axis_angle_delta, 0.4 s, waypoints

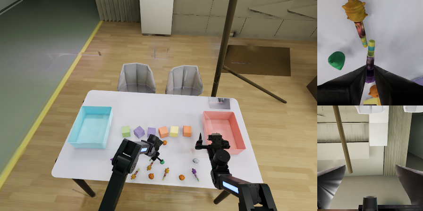R 400 -270 359, 99 -4 -13, 4 100 1, 84. L 424 27 58, 20 -18 -96, 68 74 0, 10. Camera -42 35 1152, 64 -4 -77, -4 -100 2

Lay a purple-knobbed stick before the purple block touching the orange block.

right position: 0.0 0.0 0.0
left position: 2.2 9.8 -0.3; rotation: -0.08 -0.20 0.98 38.2; gripper: 0.0
